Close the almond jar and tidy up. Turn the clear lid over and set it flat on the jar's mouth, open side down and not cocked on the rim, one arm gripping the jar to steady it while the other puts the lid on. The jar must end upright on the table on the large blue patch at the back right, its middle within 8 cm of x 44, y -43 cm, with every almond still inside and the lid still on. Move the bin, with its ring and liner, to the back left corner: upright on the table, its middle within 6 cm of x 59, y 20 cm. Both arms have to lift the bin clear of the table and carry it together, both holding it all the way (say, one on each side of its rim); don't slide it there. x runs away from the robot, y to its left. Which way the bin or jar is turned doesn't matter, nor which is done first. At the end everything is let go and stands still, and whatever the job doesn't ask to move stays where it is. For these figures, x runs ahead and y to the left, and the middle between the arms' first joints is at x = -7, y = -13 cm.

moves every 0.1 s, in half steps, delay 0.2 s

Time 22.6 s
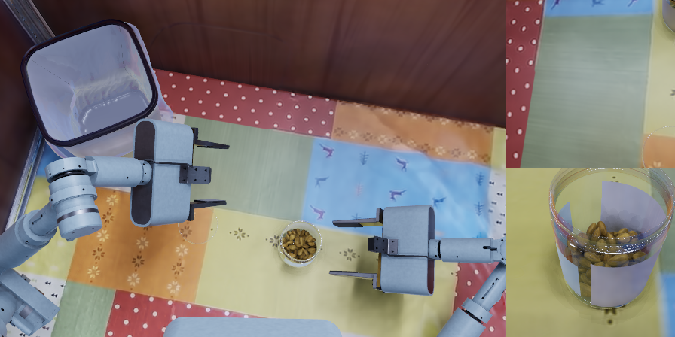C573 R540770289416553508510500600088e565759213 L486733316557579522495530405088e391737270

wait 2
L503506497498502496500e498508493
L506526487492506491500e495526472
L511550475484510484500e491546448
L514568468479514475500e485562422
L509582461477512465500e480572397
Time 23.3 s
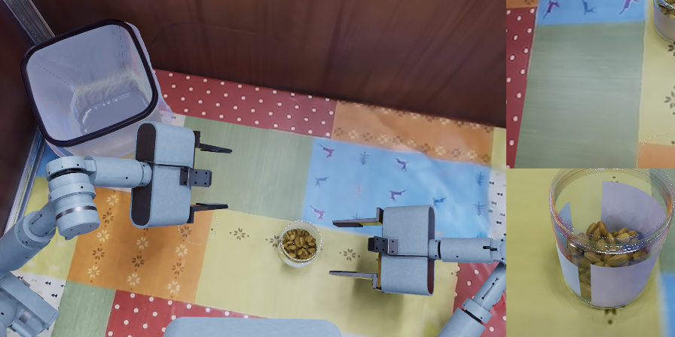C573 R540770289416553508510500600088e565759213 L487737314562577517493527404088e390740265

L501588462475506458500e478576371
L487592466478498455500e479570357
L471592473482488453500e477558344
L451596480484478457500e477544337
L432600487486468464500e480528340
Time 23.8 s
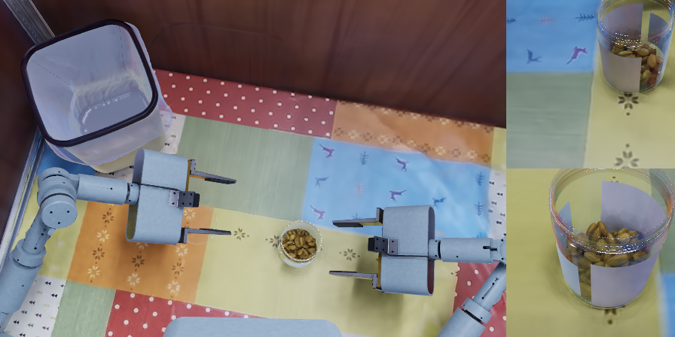C573 R540770289416553508510500600088e565759213 L488757305587549501494512401088e385757235

L415600489490462471500e481514348
L405598488493462481500e484502364
L409590487492466488500e488494390
L426570485494474495500e492490420
L455542488496484499500e495492454
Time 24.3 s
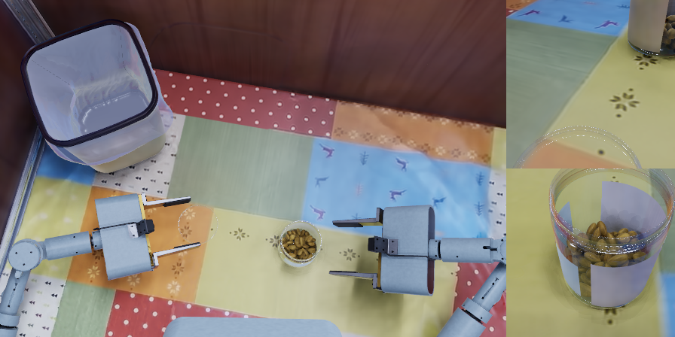C573 R540770289416553508510500600088e565759213 L468782303593523527527502404088e380763198

L484516494e499496483
L497504497
hold
hold
hold
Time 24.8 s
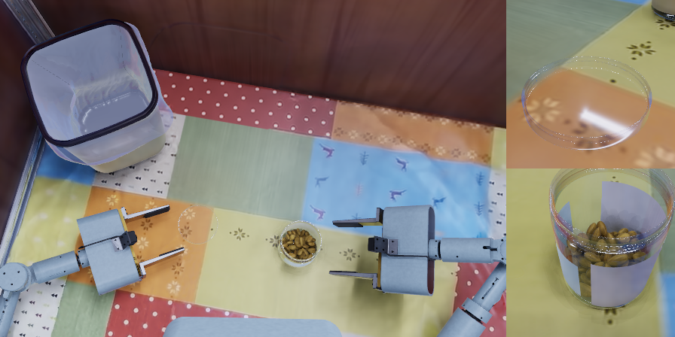C573 R540770289416553508510500600088e565759212 L459789302591523536537499407088e379762187

R496510502500500506500 L504506501
R492522504501500511500 L510512503
R492526504501500511500e524510481 L510514506
R492524504501500511500e531512479 L510512506
R493526502499498510500 L510512506
R492524504499498510500 L510512503
R492524504501500511500 L510514503
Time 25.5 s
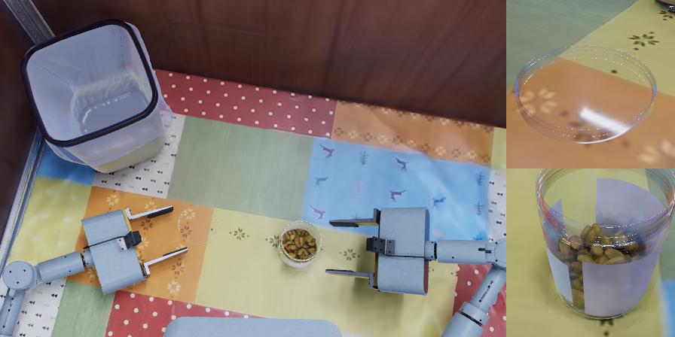C573 R538776291411545509510500599088e569761209 L461793302590523536537499407088e380762188

R492524504501500511500e523508485 L512514505
R492524504500500513500e528510485 L510512506
R493528502499500510500 L510510506
R492526504499500510500 L513508506
R492524504501500511500 L515508504
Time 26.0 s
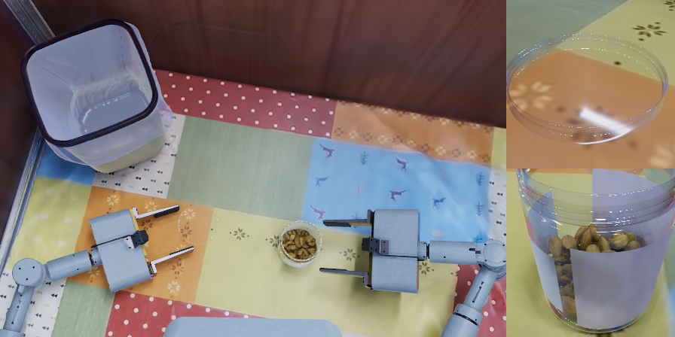C573 R536782292407535509510500600088e572762207 L464797304590523536537499407088e383763190

R492522504501500511500 L515506504
R491522505501500511500e518504497 L516504506
R486520504499500507500e518506494 L513502506
R483516501 L513500506
R479510503 L513502506
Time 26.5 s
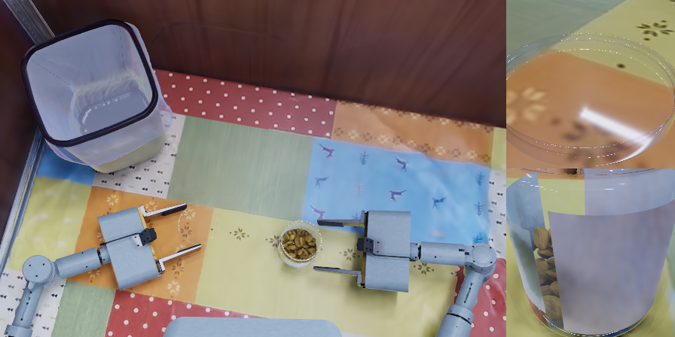C573 R533788293404525510510500599088e574762206 L468798305590523536537499407088e385764192

R477508502 L512502505
R479506500 L512500505
R479504500e505502491 L512502505
R477504502e509504489 L512502502
R480506499 L513500503
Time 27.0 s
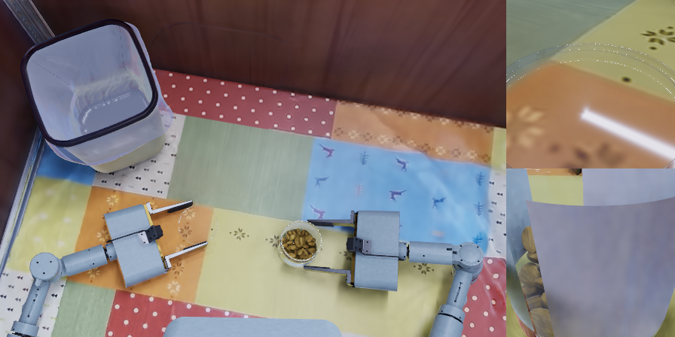C573 R528791294404525510510500600088e573762206 L471798307590523536537500407088e387764193

R482504500 L512502505
R480504502 L512502505
R487502500502500501495 L507502501500500500495
R496500499502500501495e508502496 L503502500500500500495
R500500500500500500491e510502498 L500500500500500500491
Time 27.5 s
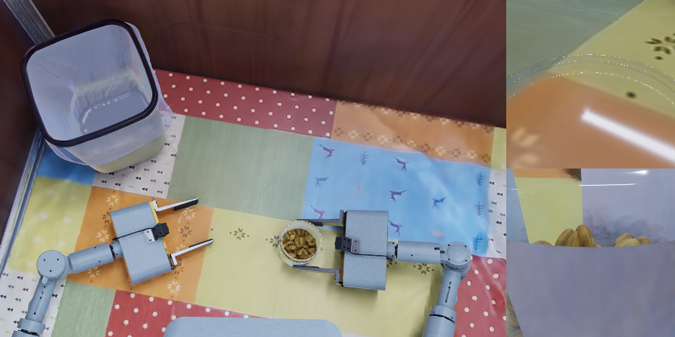C573 R523792294404525510510500600086e573762204 L474798308590523536537500407087e388764195

R500500500500500500491 L500500500500500500495
R500500500500500500491 L500502500500500500491
R500500500500500500495 L500500500500500500495
R500500500500500500495 L500500500498500499495
R500494500500500500495 L500494500500500500495
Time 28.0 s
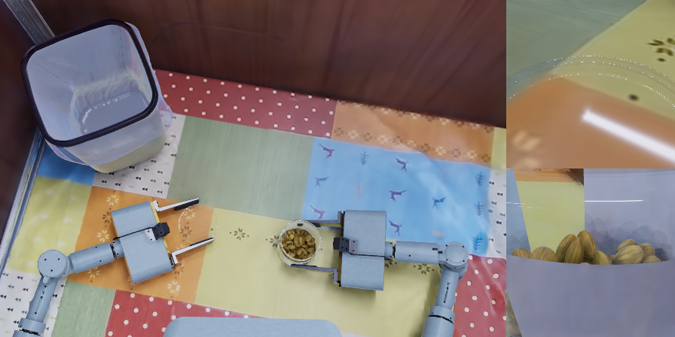C573 R522792294403524510510499600083e573762204 L474798308590523536537500407085e389765195

R500488500500500500505 L500488500500500500505
R500482500 L501484498
R500478500 L500478500
R500478500e514504496 L500476500
R500478500e518504494 L500478500
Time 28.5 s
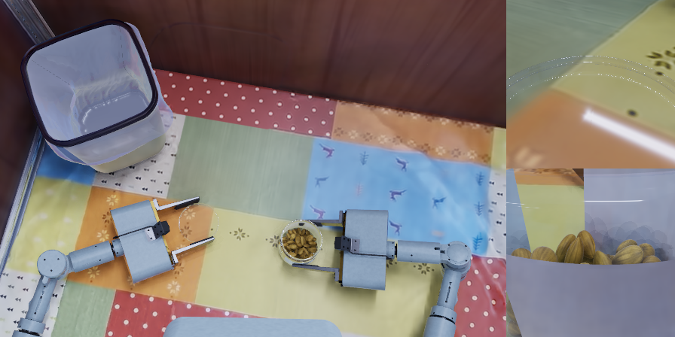C573 R523790294404525510510500599084e573762204 L474796308590522536537500407085e388764195

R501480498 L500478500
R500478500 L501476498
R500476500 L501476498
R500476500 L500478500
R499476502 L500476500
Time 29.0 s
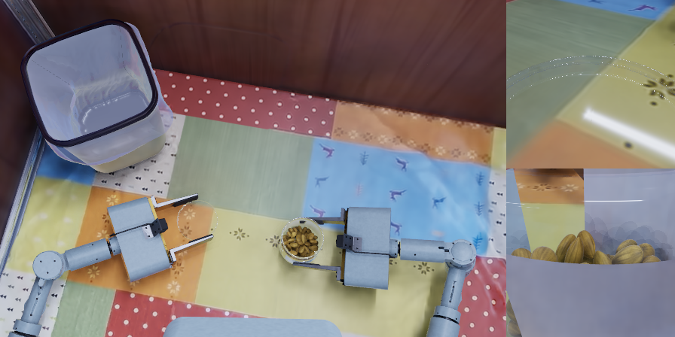C573 R523783294404525510510500599083e575763203 L474789308590522536538500407085e387764194

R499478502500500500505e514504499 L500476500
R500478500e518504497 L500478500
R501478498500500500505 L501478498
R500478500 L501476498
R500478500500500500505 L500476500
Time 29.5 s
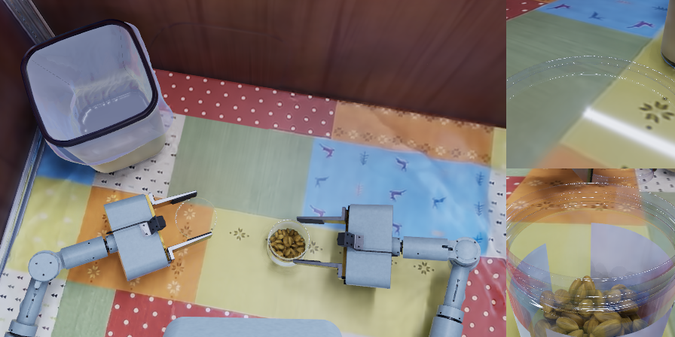C573 R522777294404525510510500599075e576763203 L474783309590522536538500407085e386764194

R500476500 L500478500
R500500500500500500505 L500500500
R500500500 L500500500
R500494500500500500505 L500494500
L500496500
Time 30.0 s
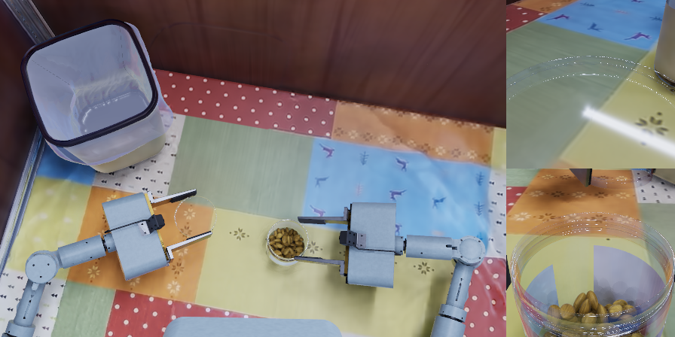C573 R522773294403524510510500599069e576763203 L474780308590522536537500407085e386764194

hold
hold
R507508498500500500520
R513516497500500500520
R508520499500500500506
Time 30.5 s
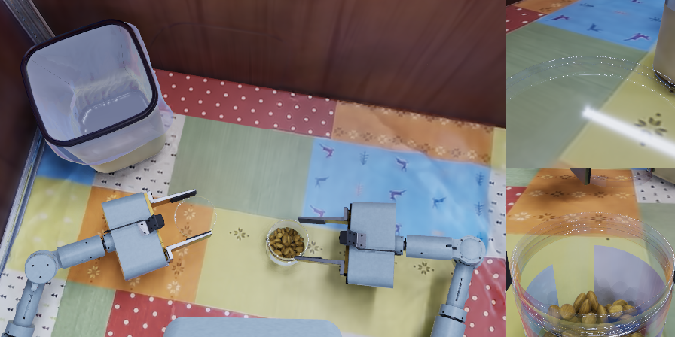C573 R522773294403524510510500599075e576763203 L474779308591522536537500407085e386764194

R504524501
R502526501
R500526500
R500524500e515504497
R501526498e517504499
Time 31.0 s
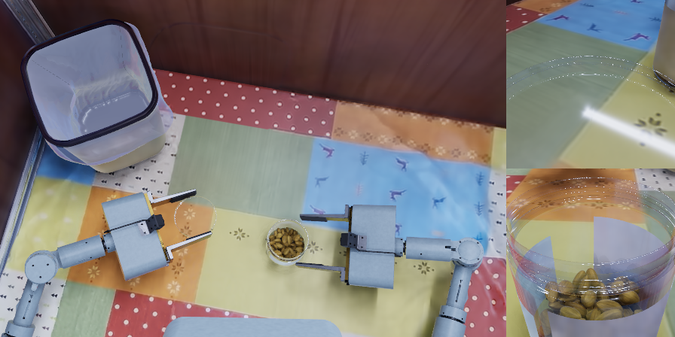C573 R523778294403524510510500600088e577763203 L474779308591522536537500407085e386764194

R500528497
R497524500
R500514500
R497512500
R493518499
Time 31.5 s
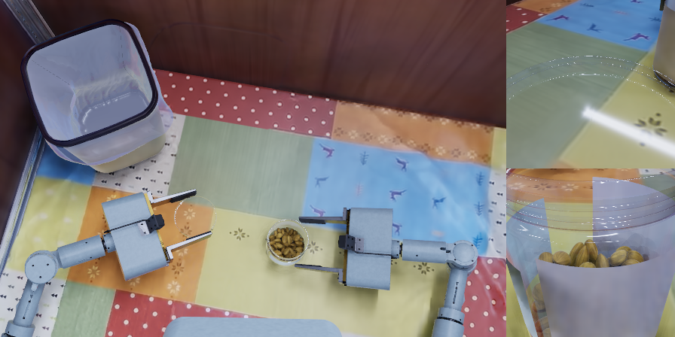C573 R524785294403524510510500599088e579764202 L474779308591522536537500407085e386764194

R494514500
R493510502
R492512501
R490512499
R493508499
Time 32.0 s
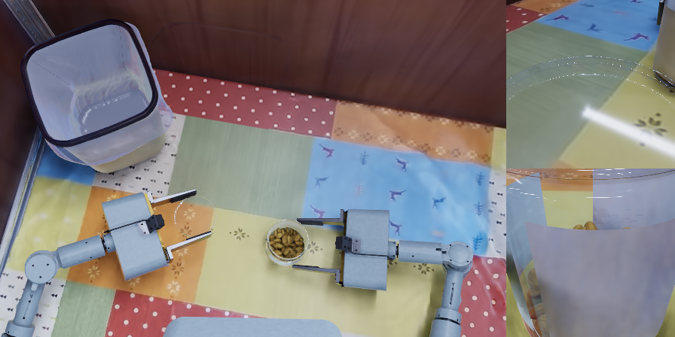C573 R523789294404525510510500599088e579764202 L474779308591522536537500407085e386764194

R493506499
R492504501
R492504501
R492506501
R492504501e509502502
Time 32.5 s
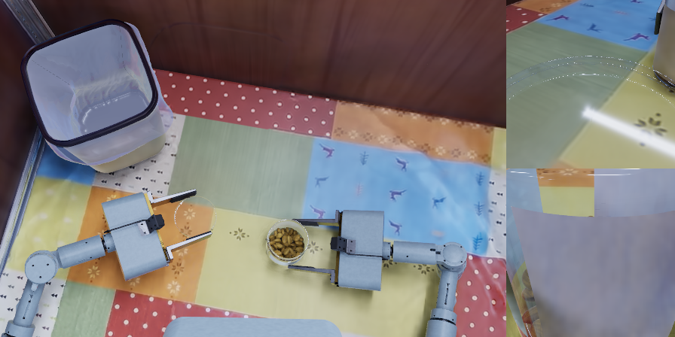C573 R520791294404525510510500599088e578764202 L474779308591522536537500407085e386764194

R492500501e510502501
R493502499
R494502500
R496500502
R494500500
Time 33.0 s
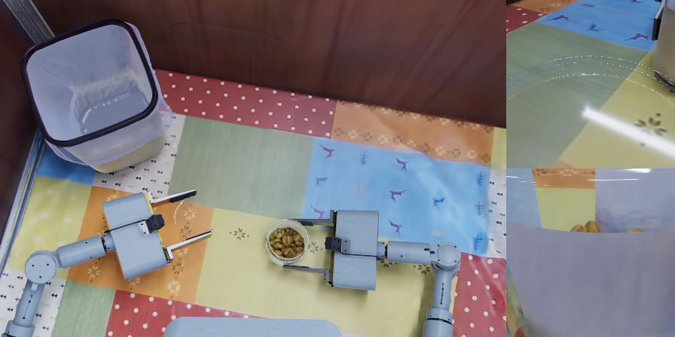C573 R518792294404524510510500599088e579764201 L474779308591522536537500407085e386764194

hold
R497502500
R497502500
R494500500
R494500500
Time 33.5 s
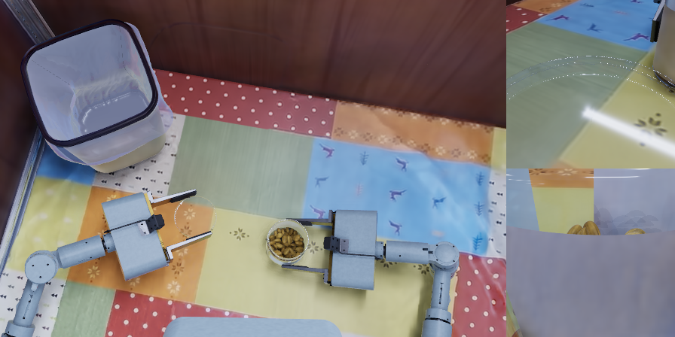C573 R517792295404525510510500599088e578764202 L474779308591522536537500407085e386764194

R494500500
R494500500
R494500500e510502501
Re512502502
R498502499
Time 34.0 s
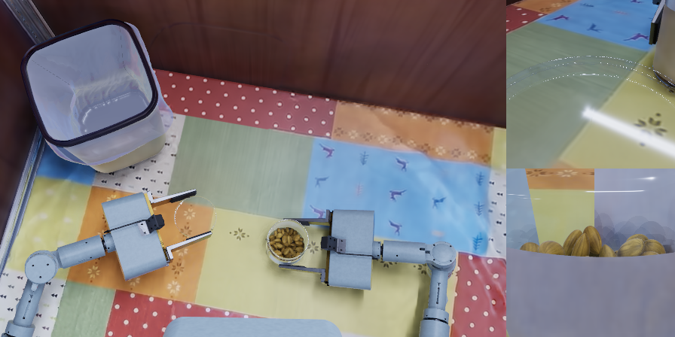C573 R515792295404524510510500599088e578764202 L474779308591522536537500407085e386764194

R499502502500498500495
R500500500500498500495
R500500500500500500491
R500500500500500500491
R500500500500500500491
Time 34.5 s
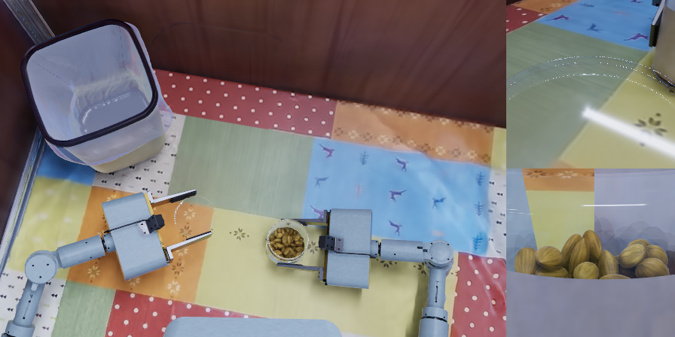C573 R515792295403524509510500600084e579764202 L474779308591522536537500407085e386764194

R500500500500500500495
R500498500500500500495
R500500500500500500495
R500500500500500500505
hold
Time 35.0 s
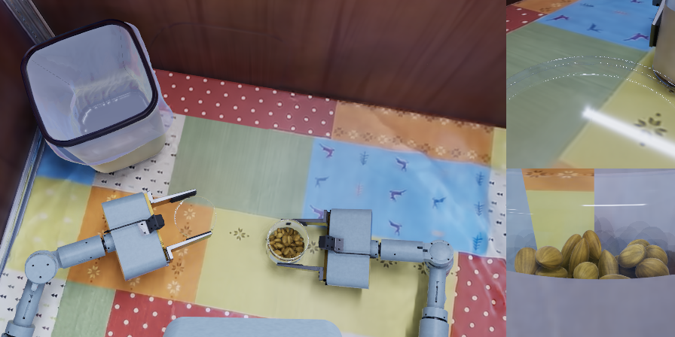C573 R515792295403524509510500600084e579764202 L474779308591522536537500407085e386764194

hold
R500494500
R500486500
R500478500
R500476500
R500476500
R500474500
R500474500
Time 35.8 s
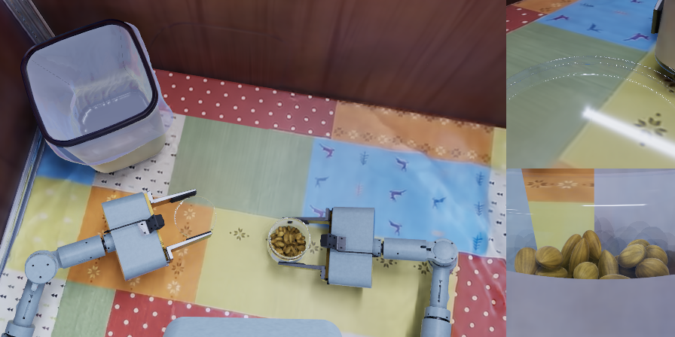C573 R515788295404525509510500600084e579764202 L474779308591522536537500407085e386764194

R500474500
R500474500
R499474502
R499474502
R500474500
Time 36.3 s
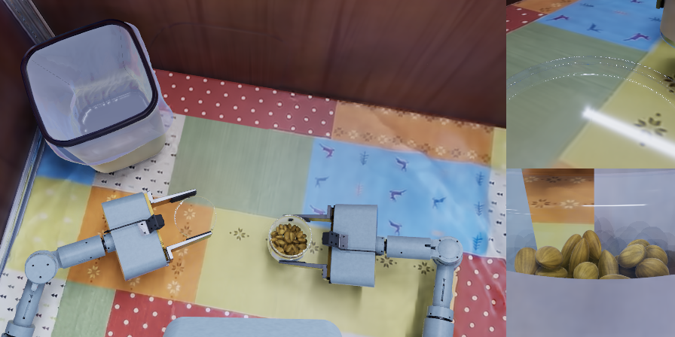C573 R515781295404525509510500600084e578764202 L474779308591522536537500407085e386764194

R500474500e510502501
R500474500e511502499
R501476498
R502474501
R499486502
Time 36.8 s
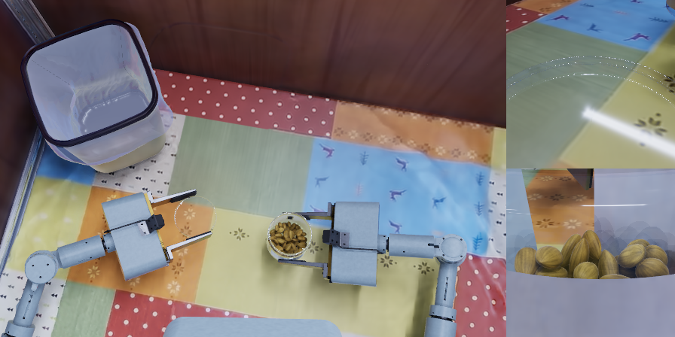C573 R515774295403524509510501600084e579764202 L474779308591522536537500407085e386764194

hold
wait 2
L501500498e500500500
L503498500494500498500e500500500
L505498497490498494500e499500502
L508496496486498491500e498500499
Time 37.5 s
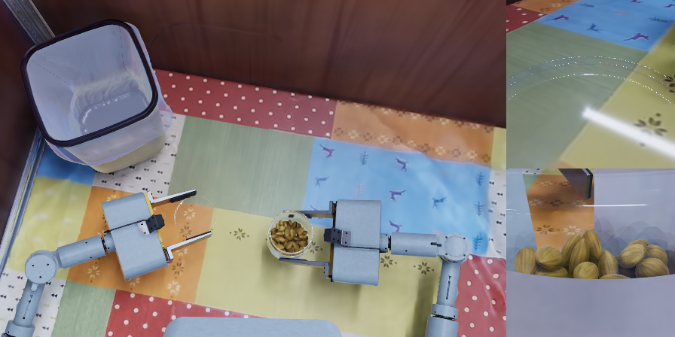C573 R515771295404525509510500600084e579764202 L474779308591522536537498407085e386764194

L509496492482500490500e499500502
L512494492479498488500e497500503
L515494492473498485500e496500502
L516494490469498484500e497500503
L516492490466498482500e496500502
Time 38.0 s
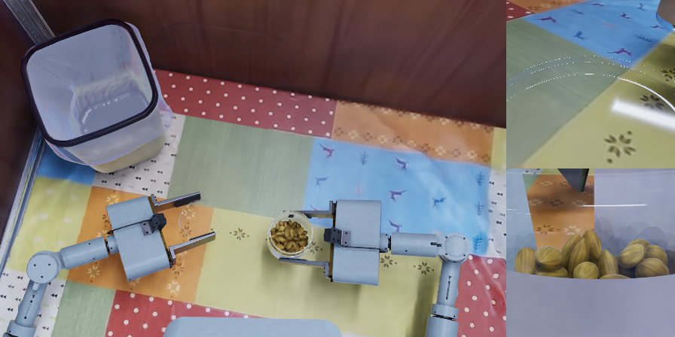C573 R515771295404525509510500600084e579764202 L477778306592519534538478410085e385764194

L517492486463498479500e496500502
L519492487460498479500e496500502
L519490487457500480500e496500505
L519488487454500477500e496500505
L519488487451498477500e495500503
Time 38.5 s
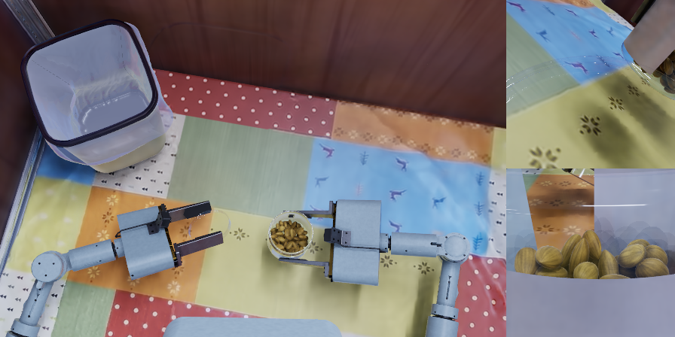C573 R515771295404525509510500600084e579764202 L482776303595513530531441426085e384764195

L519490484450500479500e493498502
L519488484448502477500e495500506
L517488486447502476500e495500506
L517488486447502476500e493500505
L517488486444504476500e493500505
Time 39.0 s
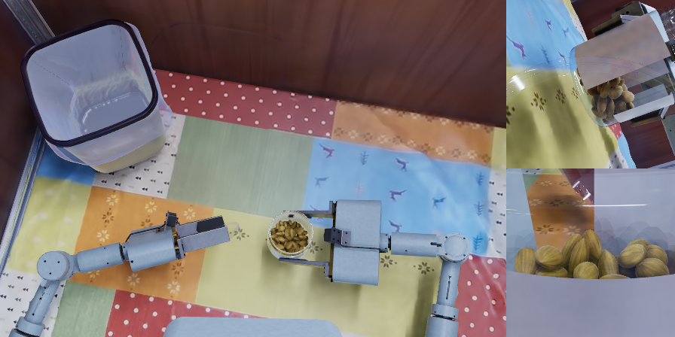C573 R515771295404525509510500600084e579764202 L487772299597505525514407465085e383764196

L516488487443504478500e495500506
L515488489443504478500e495500503
L514488486443506478500e496500505
L513488488444506479500e495500506
L512488489446506481500e493498505
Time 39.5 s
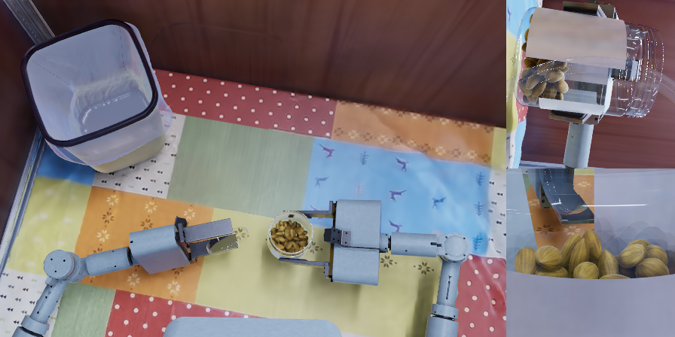C573 R515771295404525509510500600084e579764202 L491769296598495522491402520085e382764198

L512490489446508481500e495500506
L511490491447508482500e496500505
L509490492449508483500e495500503
L509492492452508483500e495498503
L506492492453508484500e495498503
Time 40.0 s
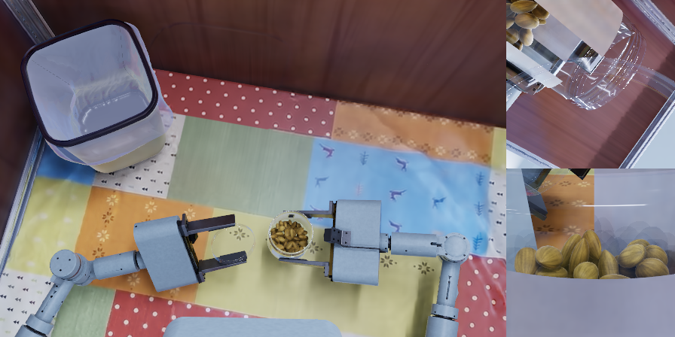C573 R515771295404525509510500600084e579764202 L494766293597488520478430567085e380763199

L505492494455508485500e496498502
L505494497459506487500e497500503
L504496495462506486500e496500502
L505494494465508489500e496500505
L505496497469506490500e497500503
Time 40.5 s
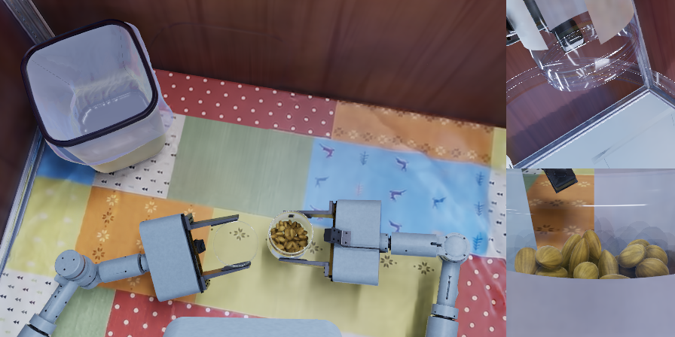C573 R515771295404525509510500600084e579764202 L496763292596481520475469592085e379763200

L503496497474506491500e497500503
L503498497478506495500e497500503
L503498500484504494500e499500502
L501498498488502495500e499500502
L500500500493500499500e498500499
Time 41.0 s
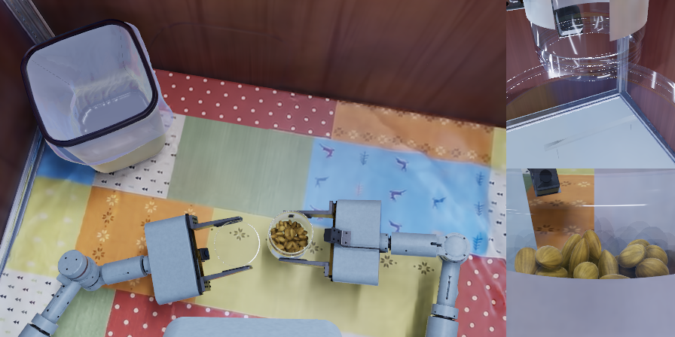C573 R515771295404525509510500600084e579764202 L496763291596478519479496598085e379763201

Le500500500
hold
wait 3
L503488500500500500506
L506476500
L505474497
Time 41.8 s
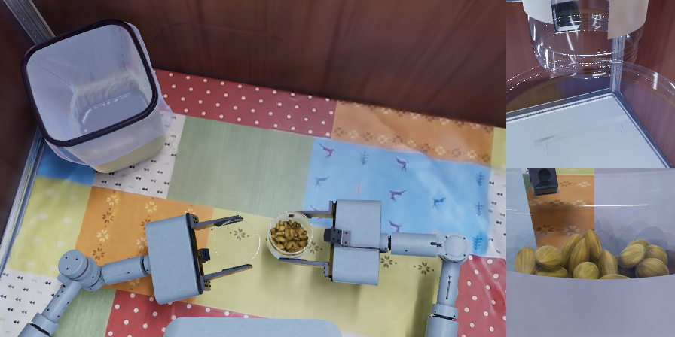C573 R515771295404525509510500600084e579764202 L497762291596478520480500598085e378763201

L504474498
L507478501
L512482502
L517488501
L521490502
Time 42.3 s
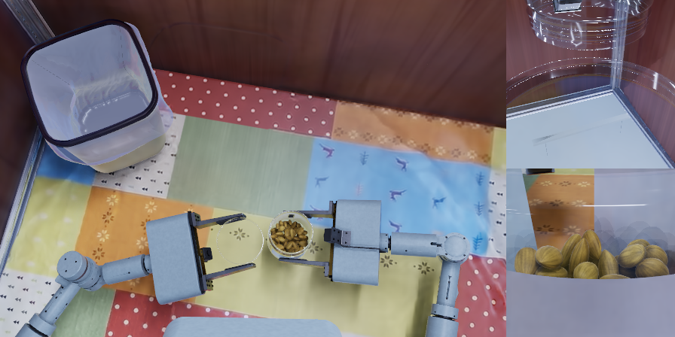C573 R515771295404525509510500600084e579764202 L498756291595478520480501598085e377762202

L523494504
L525498505
L527500505
L527498505
L525498505
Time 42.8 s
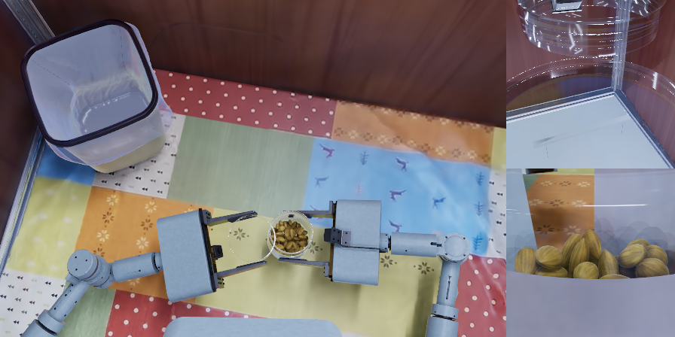C573 R515771295404525509510500600084e579764202 L504754292596478520480500598085e379763205

L525498505
L526500506
L527500505
L526500503
L525500505
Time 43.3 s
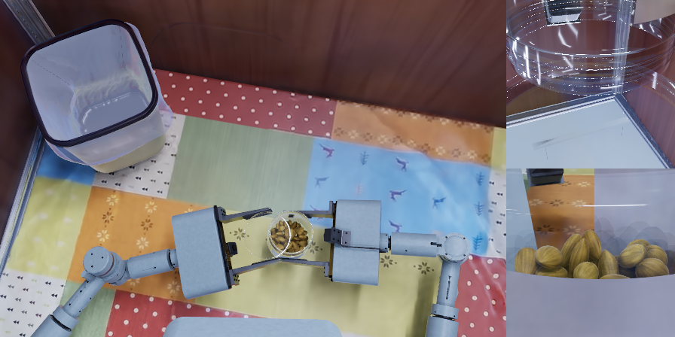C573 R515771295404525509510500600084e579764202 L511754293596478520480501598085e384764208

L526498506
L527498505
L521504502
L516508503
L512510502
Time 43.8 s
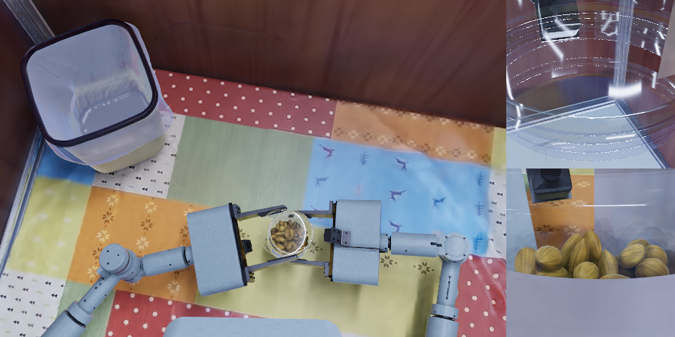C573 R515771295404525509510500600084e579764202 L518755295596478520480501598085e389765210

L509510502
L506508502
L504506501
L504504501
L504502501
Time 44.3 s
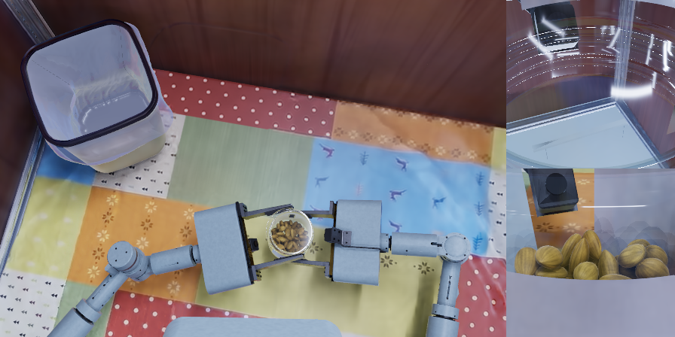C573 R515772295404525509510501599084e579764202 L521756295595477520480500598085e392765211

L504502501
L507504501
L504506501
L503504500
L502504501
